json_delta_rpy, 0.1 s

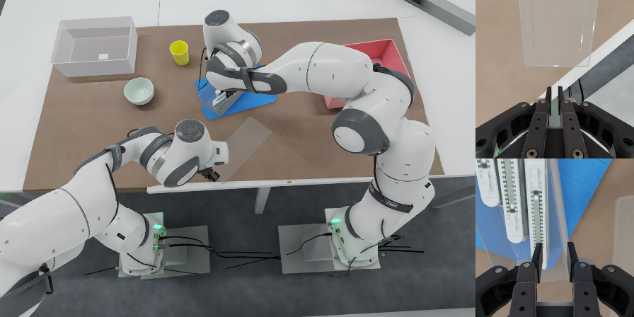R 480 59 110, 1 -2 -100, -77 -63 0, 28. L 168 139 69, 1 1 -100, -68 -74 -2, 12. Camera -156 20 1026, 37 0 -93, -4 -100 -2

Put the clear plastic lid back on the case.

{"right": {"position": {"x": -6.2, "y": -12.9, "z": -1.4}, "rotation": {"roll": 0.0, "pitch": 0.0, "yaw": 0.5}}, "left": {"position": {"x": 0.1, "y": -0.1, "z": -5.5}, "grip": 0.14}}
